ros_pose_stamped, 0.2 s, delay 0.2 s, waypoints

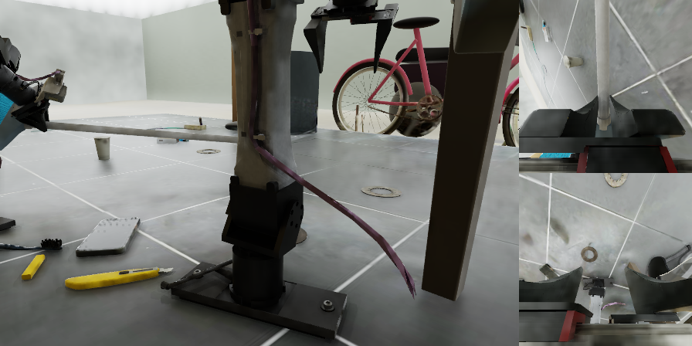R 273 -358 302, 44 -1 -90, -2 -100 0, 87. L 312 466 158, 71 -13 -69, -68 -39 -62, 21. Camera -363 -467 263, 89 38 -24, 39 -92 0
right_pose: {position: {x: 0.2731, y: -0.3580, z: 0.3018}, orientation: {x: 0.974, y: -0.008, z: 0.227, w: 0.003}}
right_gripper: {position: 0.0870}
left_pose: {position: {x: 0.3118, y: 0.4662, z: 0.1583}, orientation: {x: -0.754, y: 0.528, z: -0.355, w: 0.164}}
left_gripper: {position: 0.0208}

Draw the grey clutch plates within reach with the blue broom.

right_pose: {position: {x: 0.2731, y: -0.3580, z: 0.3020}, orientation: {x: 0.974, y: -0.008, z: 0.228, w: 0.003}}
left_pose: {position: {x: 0.3012, y: 0.4958, z: 0.1586}, orientation: {x: -0.777, y: 0.488, z: -0.360, w: 0.169}}
left_gripper: {position: 0.0000}
